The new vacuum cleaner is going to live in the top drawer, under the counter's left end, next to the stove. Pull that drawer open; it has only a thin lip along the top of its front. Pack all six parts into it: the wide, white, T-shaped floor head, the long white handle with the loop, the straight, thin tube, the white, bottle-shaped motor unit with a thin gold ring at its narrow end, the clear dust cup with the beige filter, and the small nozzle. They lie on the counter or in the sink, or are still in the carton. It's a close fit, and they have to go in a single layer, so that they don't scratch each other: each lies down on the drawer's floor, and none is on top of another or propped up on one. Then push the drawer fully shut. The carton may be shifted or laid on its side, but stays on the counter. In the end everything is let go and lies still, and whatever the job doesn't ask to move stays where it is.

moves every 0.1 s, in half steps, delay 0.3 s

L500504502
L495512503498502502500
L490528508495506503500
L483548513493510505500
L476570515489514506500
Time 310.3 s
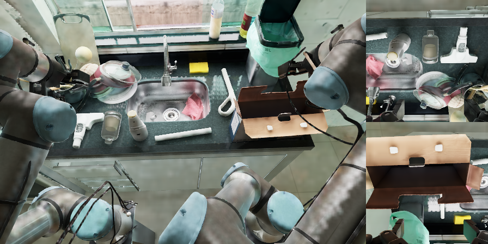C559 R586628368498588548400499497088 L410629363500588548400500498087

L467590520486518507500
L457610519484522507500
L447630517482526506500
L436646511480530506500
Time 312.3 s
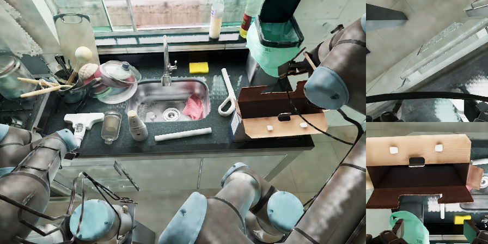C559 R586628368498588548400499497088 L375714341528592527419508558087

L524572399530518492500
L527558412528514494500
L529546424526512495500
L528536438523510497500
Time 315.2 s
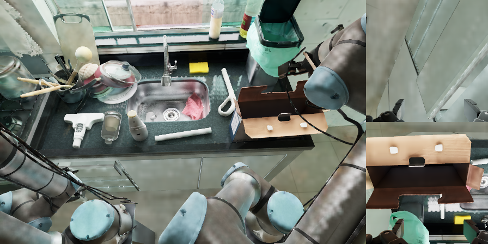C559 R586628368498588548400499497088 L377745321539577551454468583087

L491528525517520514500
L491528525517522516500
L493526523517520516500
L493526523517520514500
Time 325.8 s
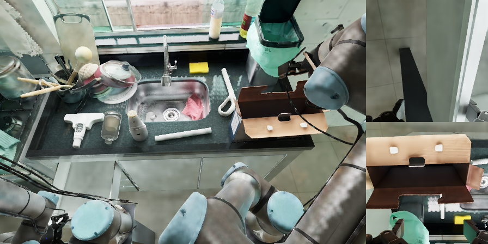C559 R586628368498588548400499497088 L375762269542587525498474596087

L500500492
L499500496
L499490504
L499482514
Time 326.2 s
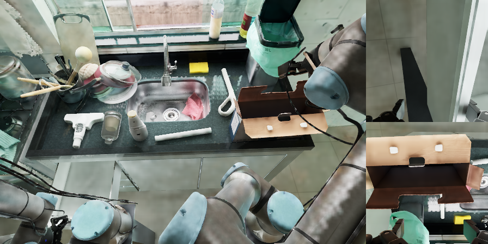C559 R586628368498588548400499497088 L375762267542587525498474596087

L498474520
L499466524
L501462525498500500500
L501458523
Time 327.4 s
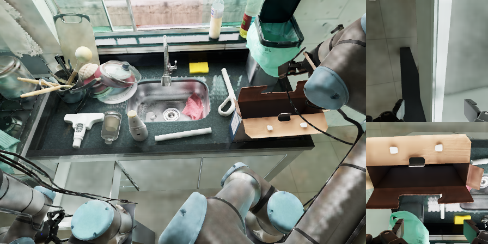C559 R586628368498588548400499497088 L375753271542588523498475597087

L499496504
hold
hold
hold
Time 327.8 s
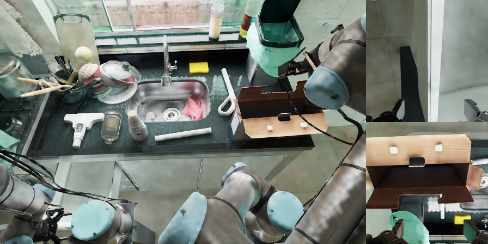C559 R586628368498588548400499497088 L375750272542588523498476597087

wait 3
L498500502
L492496510498502502500
L482490525494506501500
L472480543489510502500
L462470563487516503500
L455458586482520506500
L452448610481524510500
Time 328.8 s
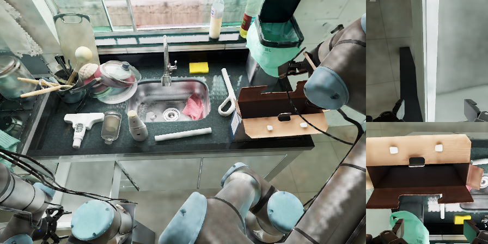C559 R586628368498588548400499497088 L374750274542588522498476597087

L456434636479526512500
L466422658478528516500
L480408680480530518500
L501394697481532522500
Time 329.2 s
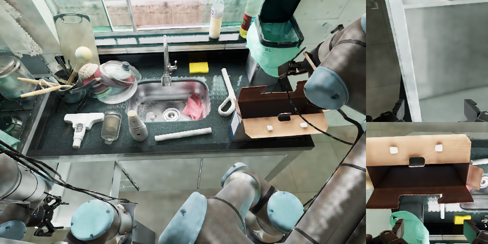C559 R586628368498588548400499497088 L368745284541590513506483598087

L526382710482534525500
L556368717486534528500
L552396667489526522500
L577388664493526523500
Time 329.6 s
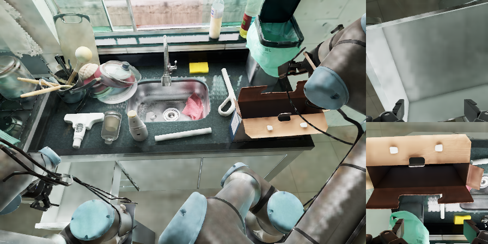C559 R586628368498588548400499497088 L365735304535594500519492598087

L601380659495526523500
L629364663498528526500
L608388626500522520500
L628380618504524521500
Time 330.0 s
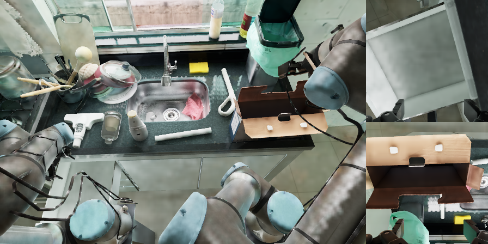C559 R586628368498588548400499497088 L371721327525596492532500595087

L643374604506524520500
L665362597508524520500
L680354584510526519500
L685354564513524517500
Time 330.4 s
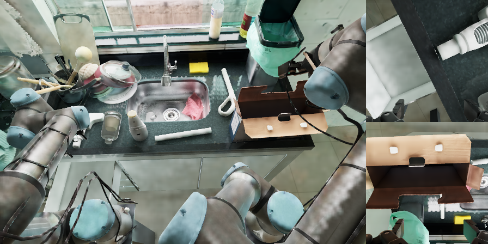C559 R586628368498588548400499497088 L385706344515598489541504591087

L677360544513522515500
L664370525514520513500
L645384511514518511500
L620402501512516509500
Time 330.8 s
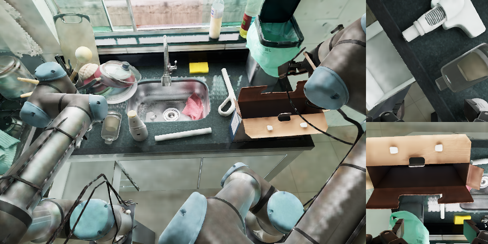C559 R586628368498588548400499497088 L406690355507599492550504586087

L595422496511512506500
L567444494507510504500
L542464495505506503500
L523480497
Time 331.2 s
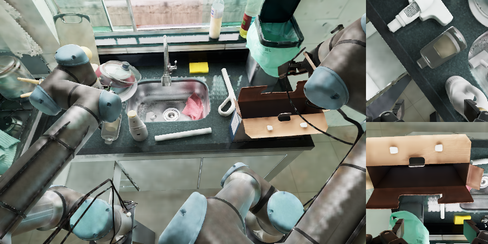C559 R586628368498588548400499497088 L424675358501600497557502582087

L511490498
L504494499
hold
hold
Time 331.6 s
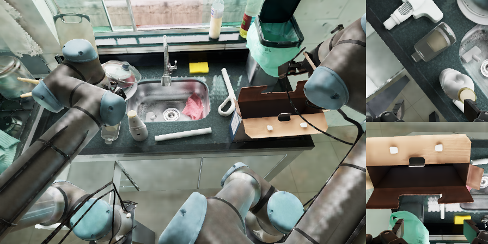C559 R586628368498588548400499497088 L431670357500600500559500581087

hold
hold
hold
L505498505
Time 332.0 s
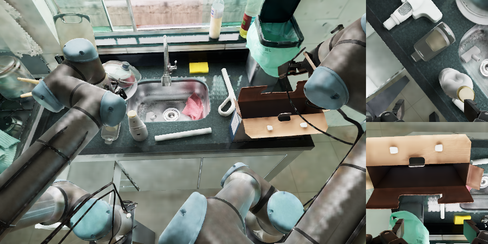C559 R586628368498588548400499497088 L431670357500600500559500580087

L520492523498504498500
L543482548499510496500
L573472581497516493500
L606462617498522491500
L640460649498530489500
L672462678498536489500
L643474643500528492500
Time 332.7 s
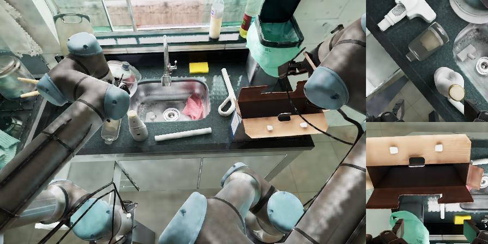C559 R586628368498588548400499497088 L435667362501600500562500578087

L668486661498532489500
L694502675498536489500
L660506641498530489500
L691524660498534489500
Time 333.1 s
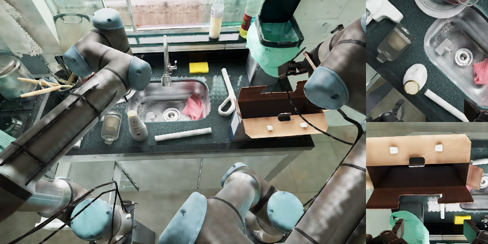C559 R586628368498588548400499497088 L452663380504600499571498570087

L717546670499538487500
L677542636500532490500
L708566647499536487500
L728590649499540487500
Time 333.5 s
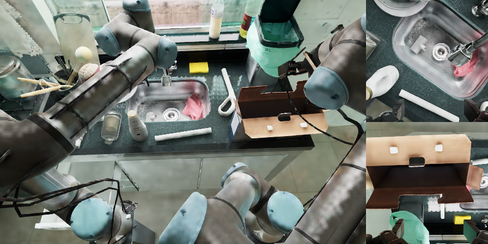C559 R586628368498588548400499497088 L473663399508600497580495560087

L685578618498532489500
L708604618499536487500
L717626612499538487500
L674606587500530490500
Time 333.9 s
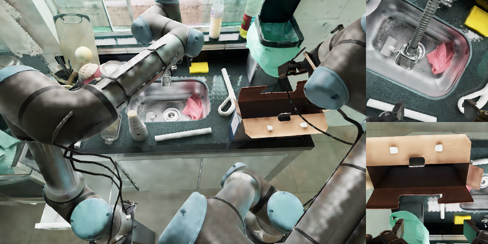C559 R586628368498588548400499497088 L497669417512599495588491547087

L687626583500532490500
L687640573500534490500
L692656566501534488500
L651628549500528490500
